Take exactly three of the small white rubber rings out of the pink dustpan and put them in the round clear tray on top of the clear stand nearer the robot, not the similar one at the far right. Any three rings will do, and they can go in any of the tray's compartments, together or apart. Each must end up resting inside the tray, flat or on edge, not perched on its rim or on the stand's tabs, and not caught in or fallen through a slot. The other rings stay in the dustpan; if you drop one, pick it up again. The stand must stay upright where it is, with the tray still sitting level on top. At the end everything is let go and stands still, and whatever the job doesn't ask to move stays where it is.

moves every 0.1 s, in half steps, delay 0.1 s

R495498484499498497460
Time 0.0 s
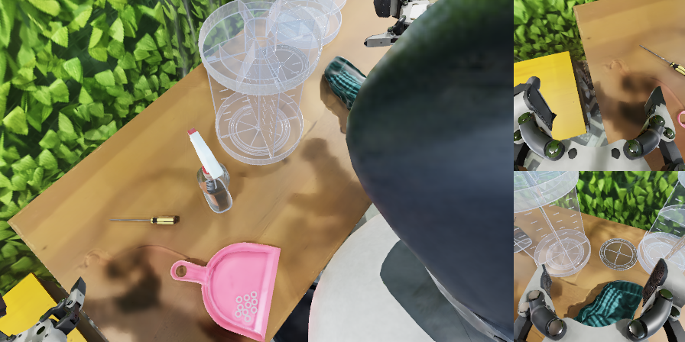C564 R556617398408528529530501595121e632658331 L410647263453559566581499559121e484655176

R489496469499498493460
R478492431500494484460e548468492
R469488402500492475460e564450498
R463492383502488462468
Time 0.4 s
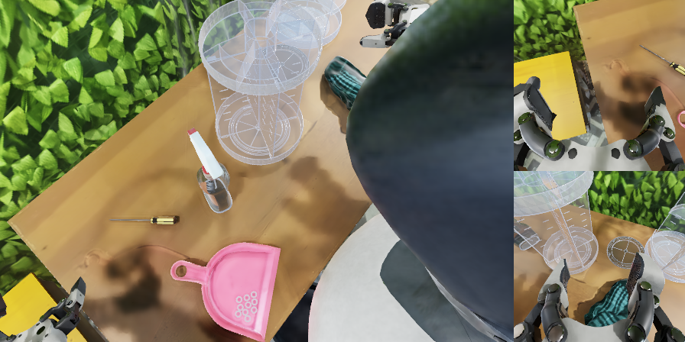C564 R553616388410534526528501596071e636654331 L410647263453559566581499559121e484655176

R460494376500484457482
R454496375502482454500e537386574
R453500377501480451500e524356590
R451510376502480446500
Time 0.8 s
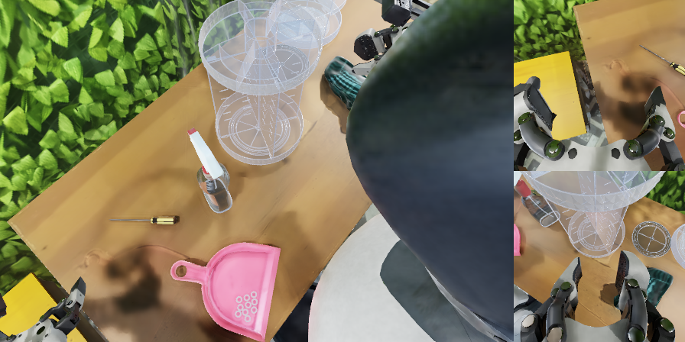C564 R545615364421559516518497598046e643636341 L410647263453559566581499559121e484655176

R447514379503478445500
R446522380505478444500
R444530384503478445500
R442536387502478446500
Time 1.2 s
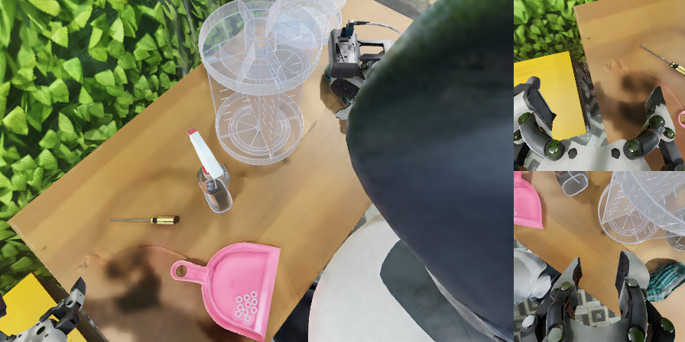C564 R535618339445583505503496600046e635599357 L410647263453559566581499559121e484655176

R441542391502480449500e355286483
R439548394502482454500e339314457
R440548404505486457500
R438552401503488465500
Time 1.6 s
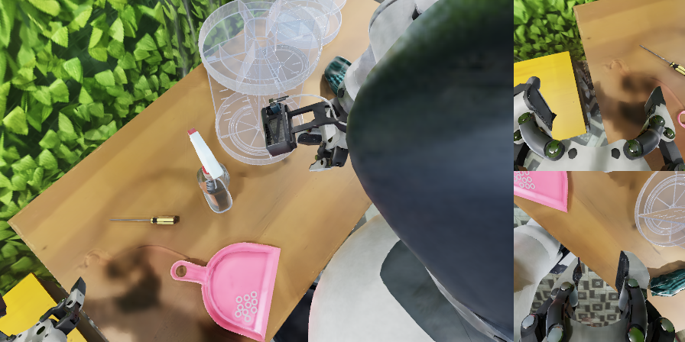C564 R523626316474597499489499599046e608562356 L410647263453559566581499559121e484655176

R435554393503490474500
R436554391501494485500e353460428
R436554391501496494500e372474422
R437558398
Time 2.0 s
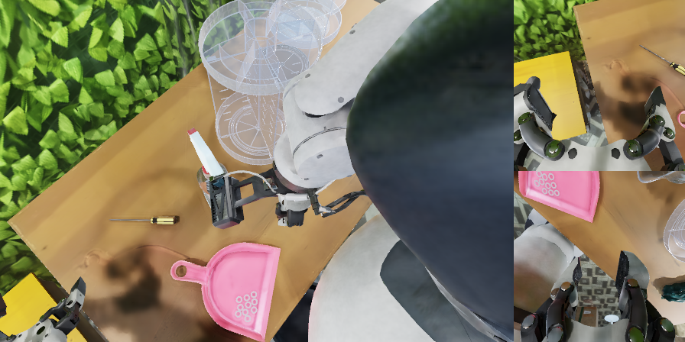C564 R510636296488599497485501599046e577551344 L410647263453559566581499559121e484655176

R439562397
R443570399
R445576400e397526413
R453586414e408534417
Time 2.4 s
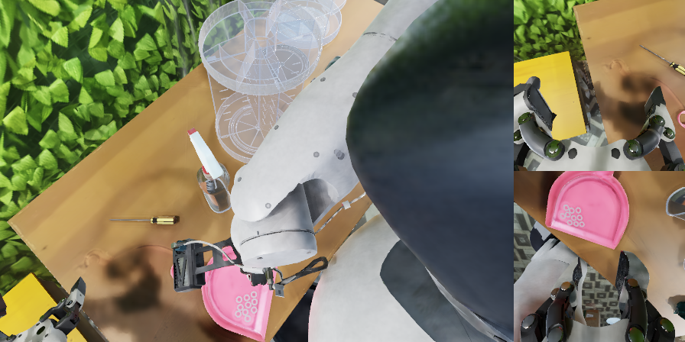C564 R497648276488599498485500599046e555553331 L410647263453559566581499559121e484655176

R461596434
R478592456
R489582469
R495556484
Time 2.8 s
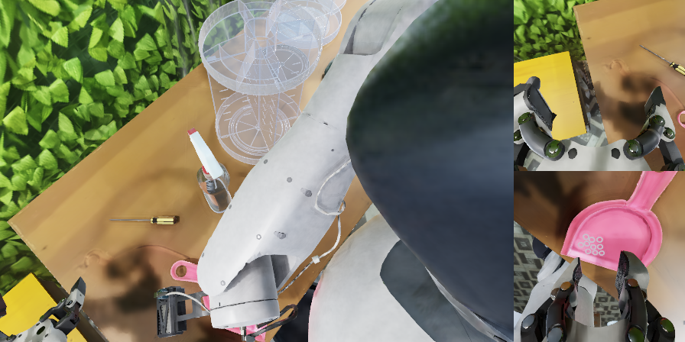C564 R490664264488599498484500599046e541561319 L410647263453559566581499559121e484655176

R498538490
R497518496
R500508500
hold
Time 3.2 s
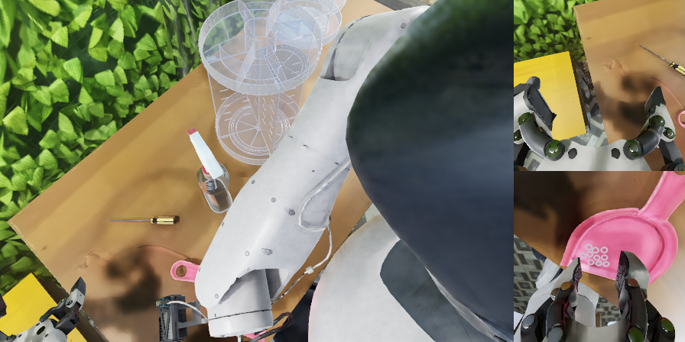C564 R489670262489599498484500599046e537565317 L410647263453559566581499559121e484655176

hold
R506510506501500498471
R510518510501500498471
R515532515500500500481
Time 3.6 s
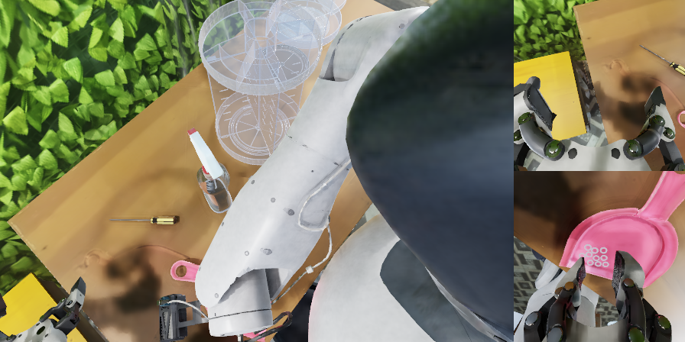C564 R490672263489599499484500599028e537565317 L410647263453559566581499559121e484655176

R516542517
R514542512
R508536506
R504528502e488528509
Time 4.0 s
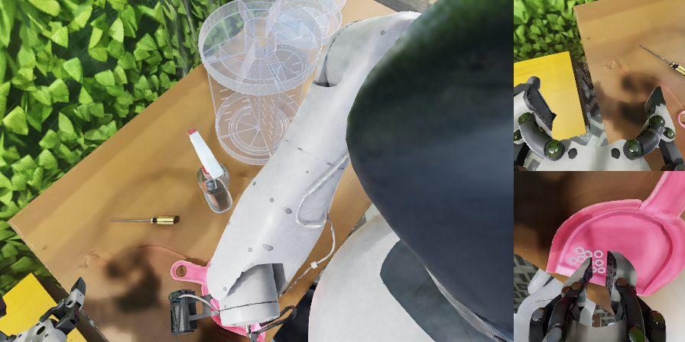C564 R492679265489599498484500599017e535568320 L410647263453559566581499559121e484655176

R503522499e490526510
R502514496
R501512498
R503508499500498500492
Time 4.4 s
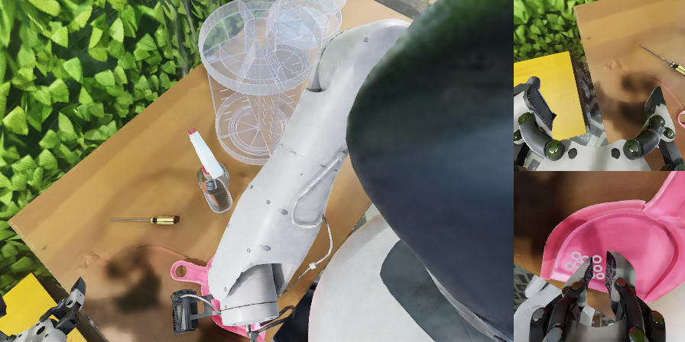C564 R492681265489599499485500599016e534572321 L410647263453559566581499559121e484655176

R504506500501498498492
R505502503501500498495
R505500503
R505500503
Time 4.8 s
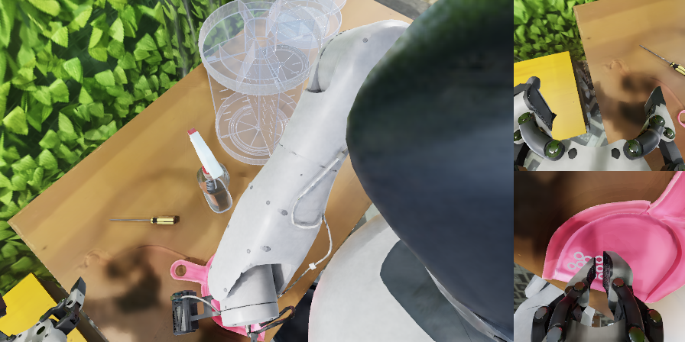C564 R492681265489599498484500599007e534572321 L410647263453559566581499559121e484655176

R505502503
R504494502
R504486502
R502468501
R497454501
R496450500
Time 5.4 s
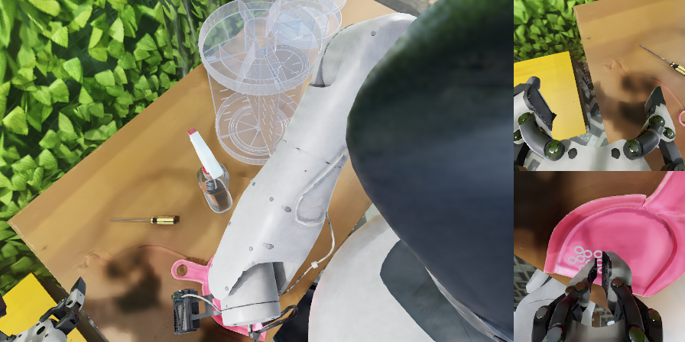C564 R493678265490600499484500599006e535570321 L410647263453559566581499559121e484655176

R496454500
R496472500
R496488500
hold
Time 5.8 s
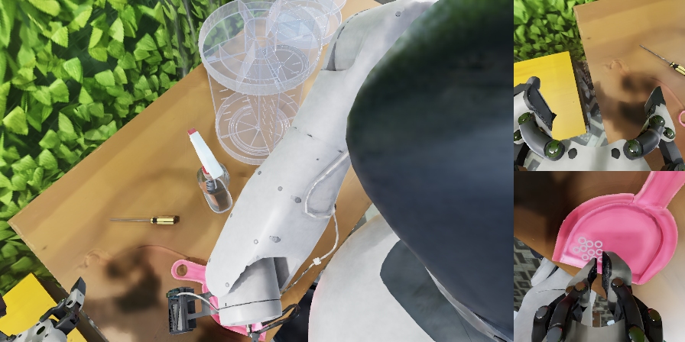C564 R493671265490599499484500599006e538566321 L410647263453559566581499559121e484655176

hold
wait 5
R500508500500500500511
R500518500500500500511
R502534501500500500508
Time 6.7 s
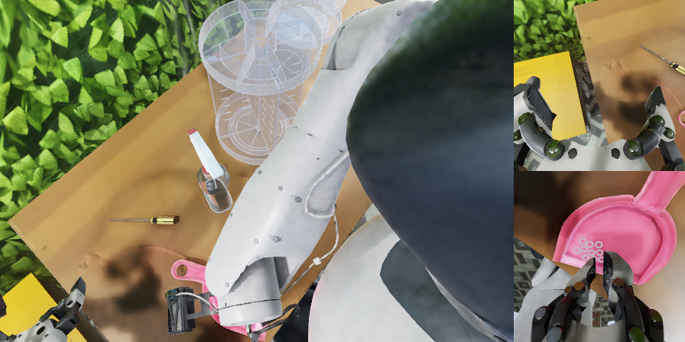C564 R492671265489599499484500599012e538566321 L410647263453559566581499559121e484655176

R504546502
R505544503
R506538501
R503526499
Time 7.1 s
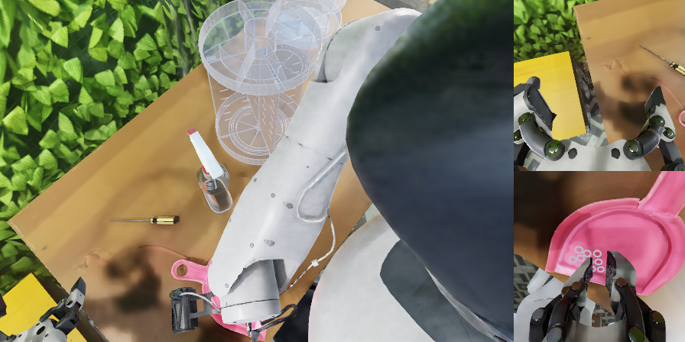C564 R492678266489599498485500599016e535570322 L410647263453559566581499559121e484655176

R503518499
R502510501
R502508501
R503506499
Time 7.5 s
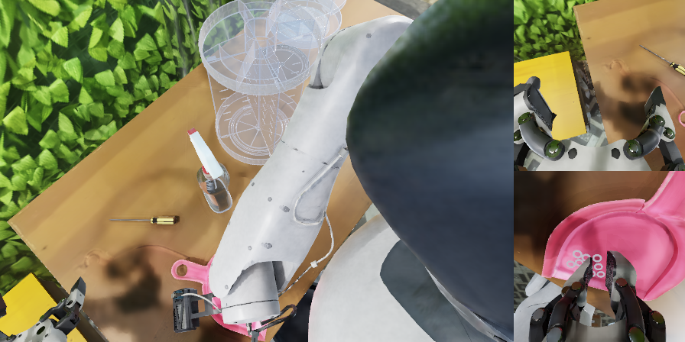C564 R492681266489599498485500599016e534571321 L410647263453559566581499559121e484655176

R503506499
R503504499
R503504499
R502504501
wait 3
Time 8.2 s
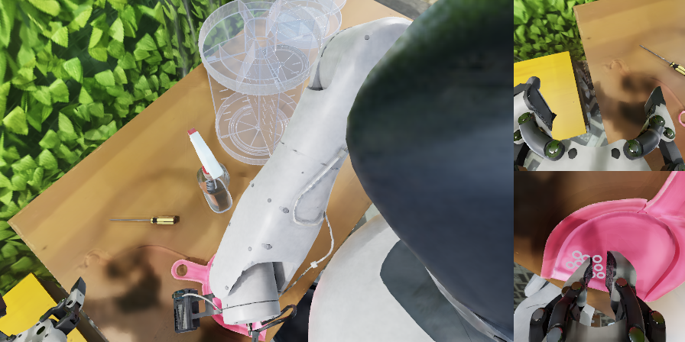C564 R492681266489599499484500599017e534572321 L410647263453559566581499559121e484655176

hold
R500506500
R500510500
R500508500
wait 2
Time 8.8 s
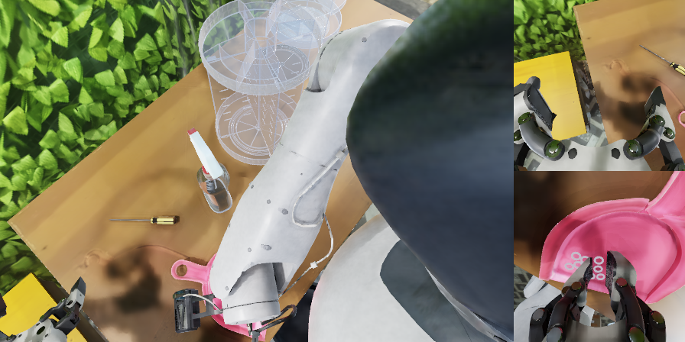C564 R492682266489599499484500599017e534572321 L410647263453559566581499559121e484655176

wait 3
R500502500500500500491
R500502500500500500491
R501502498500498500494
R503502499
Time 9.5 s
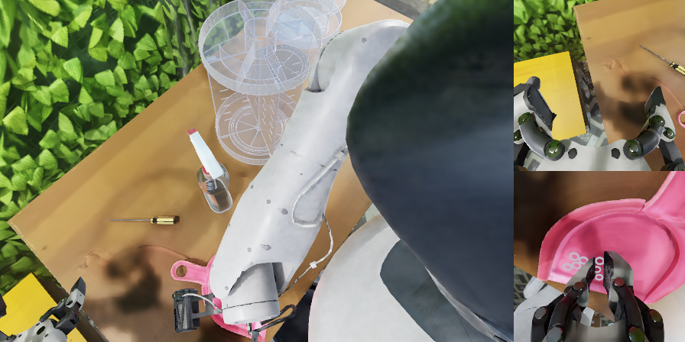C564 R492682266489599499484499599010e534572321 L410647263453559566581499559121e484655176

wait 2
R503496499
R503490499
R503470499
R498452499
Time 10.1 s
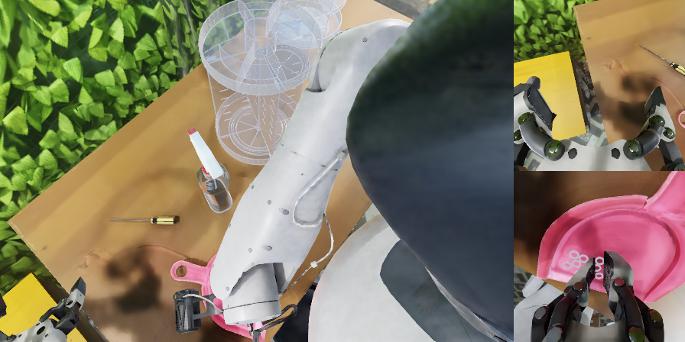C564 R493681266490599499483499599010e534571321 L410647263453559566581499559121e484655176

R494448499
R496452500
R496470500
R496486500
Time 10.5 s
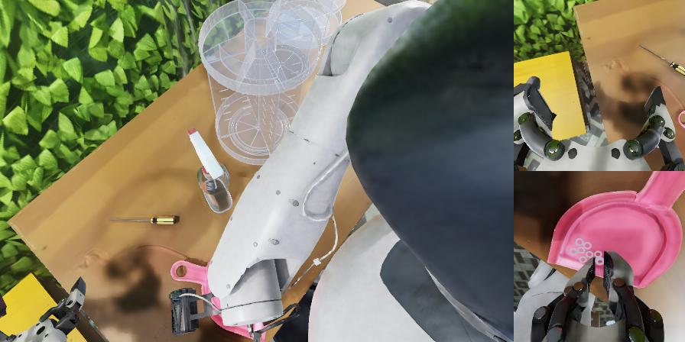C564 R493674266490599499483499599010e537567321 L410647263453559566581499559121e484655176

R497494501
R497494501
R497494501
R497494501
R498496499
hold
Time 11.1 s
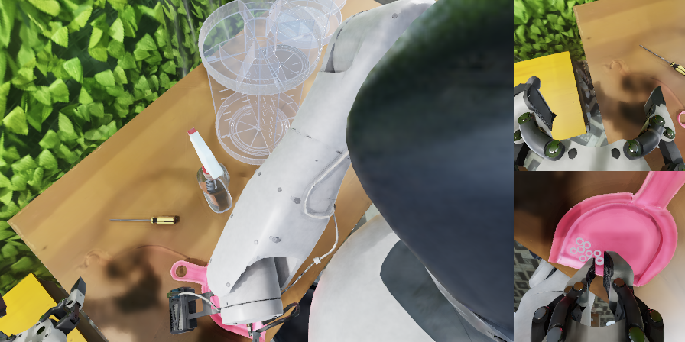C564 R492673266489599499484499599010e538566322 L410647263453559566581499559121e484655176

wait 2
R500482500
R500466500
R501430514
R506404531499502502500
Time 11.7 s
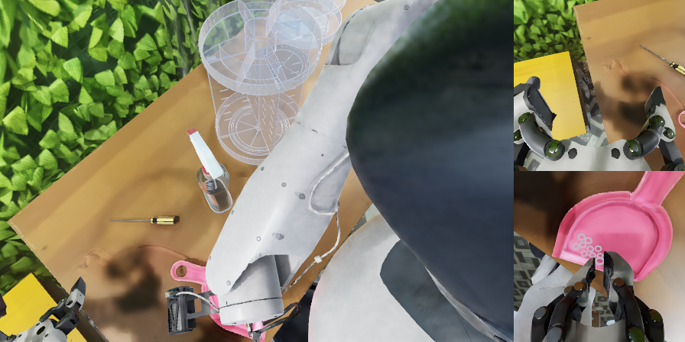C564 R493668266490599499483500599010e540563323 L410647263453559566581499559121e484655176

R506390556500502509500
R512392575499500511500e599430540
R517394586499500511500e612436542
R519396596501504512500
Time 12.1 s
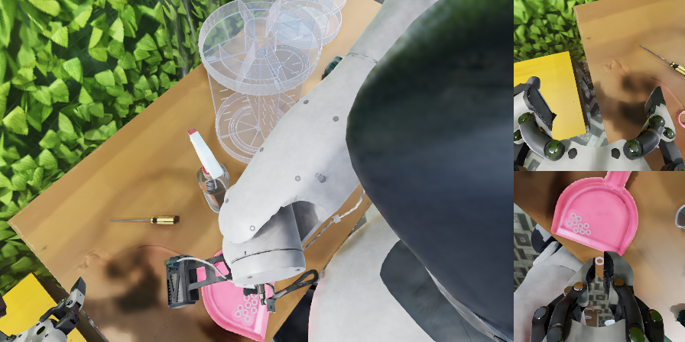C564 R496647276487599497483501598010e555552329 L410647263453559566581499559121e484655176

R519398596501504512500
R520400595499502511500
R521400593498502512500
R521400593498504512500
